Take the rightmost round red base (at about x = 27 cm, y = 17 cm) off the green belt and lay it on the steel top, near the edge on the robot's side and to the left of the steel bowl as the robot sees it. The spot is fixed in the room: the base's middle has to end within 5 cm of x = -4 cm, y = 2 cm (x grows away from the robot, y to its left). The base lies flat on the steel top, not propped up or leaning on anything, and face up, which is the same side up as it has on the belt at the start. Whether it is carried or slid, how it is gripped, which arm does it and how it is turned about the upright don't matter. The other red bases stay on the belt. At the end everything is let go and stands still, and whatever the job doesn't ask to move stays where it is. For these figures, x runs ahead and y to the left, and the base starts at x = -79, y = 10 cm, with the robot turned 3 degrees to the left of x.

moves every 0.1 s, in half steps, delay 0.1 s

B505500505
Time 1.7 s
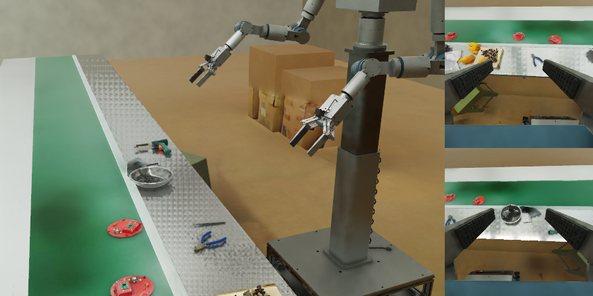C520 R467616779432567469462503592092e598568840 L562631602434569469459502591092e696570656 E500552

L503504499 B510501511
L503504499 B514501517
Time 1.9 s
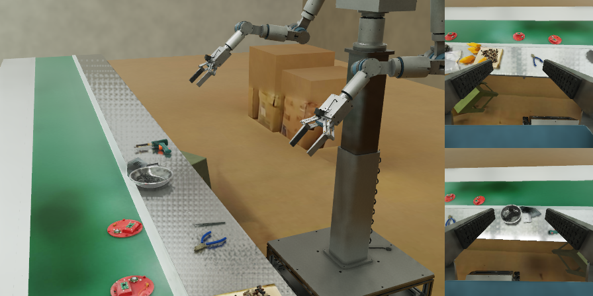C520 R467616779432567469461503592092e598568840 L562631601434569469459502591092e695570656 E500552

B518501519
B519501521
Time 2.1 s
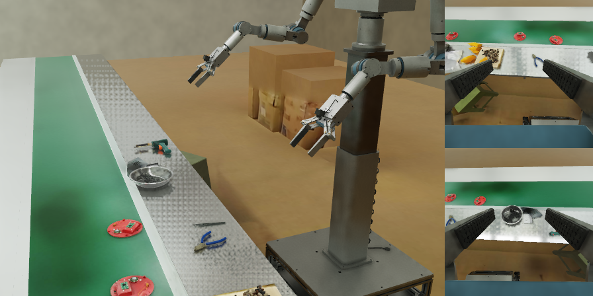C520 R465616775433567468460503592092e595568839 L562631600435569468458502591092e695570655 E500552

B519501521
B519502521
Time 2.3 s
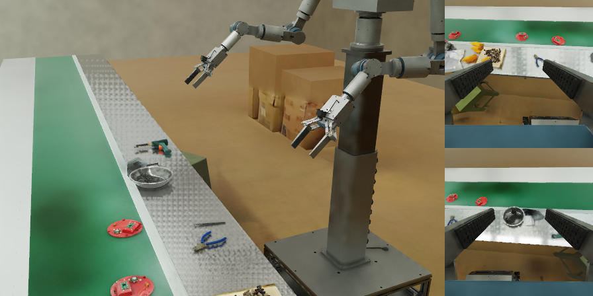C520 R463616771433567467458503591092e591568837 L563631597435569467456502590092e695570655 E500552

B519502522
B519502522
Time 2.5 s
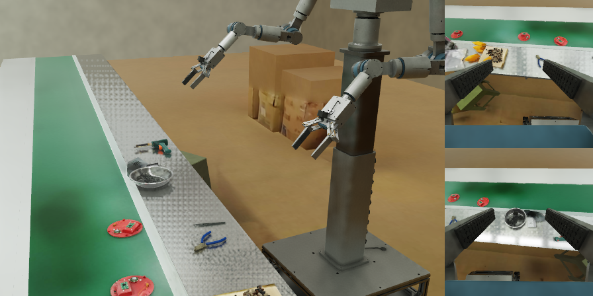C520 R460616766434567466457503590092e587568835 L564631594436569465454502589092e694570655 E500552

B519502522
B519502522
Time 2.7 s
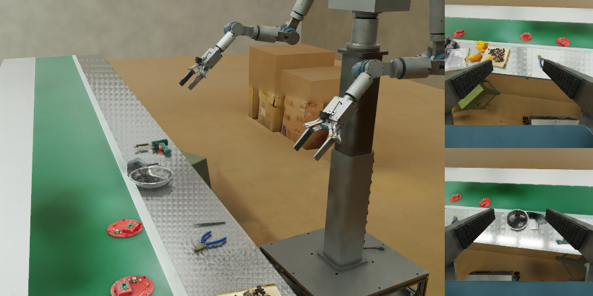C520 R458616761435567465455503589092e584568832 L565631591437569464452502588092e694570655 E500552

B519502521
B519502521
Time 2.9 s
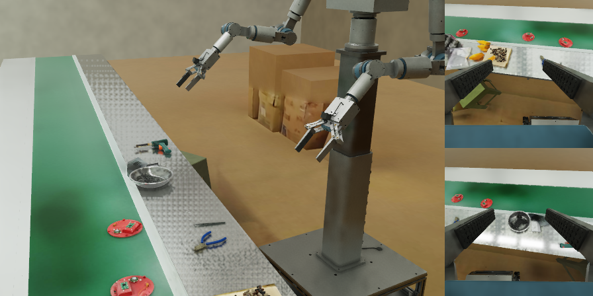C520 R455616756435567463453503588092e580568830 L566631589437569463451502587092e694570655 E500552

B520502521
B520502521
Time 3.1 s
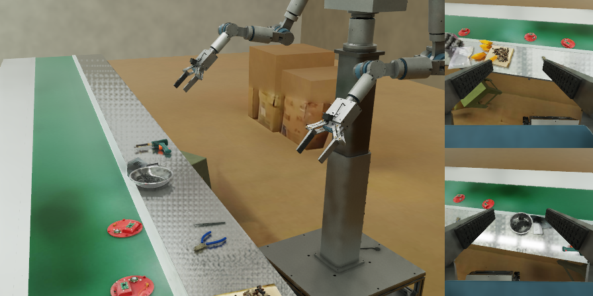C520 R453616752436567462451503587092e576568827 L567631586438569462449502586092e694570655 E500552

B520502522
B519502522
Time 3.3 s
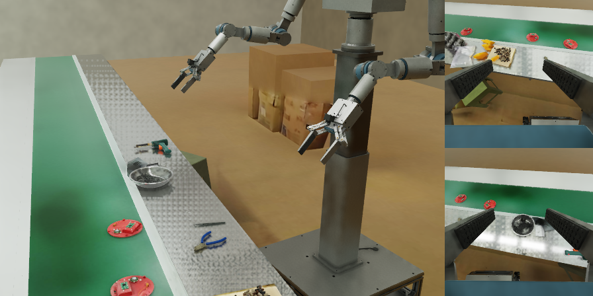C520 R451616747437567461450503586092e573568825 L568631583439569460447502585092e693570654 E500552

B519502522
B519502522
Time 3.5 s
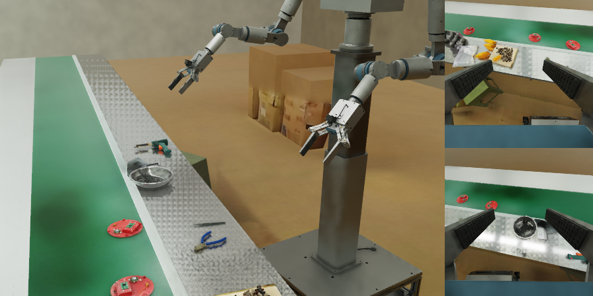C520 R449616741438567459448503585092e569568822 L569631580440569459446502584092e693570654 E500552

B519502521
B519502521
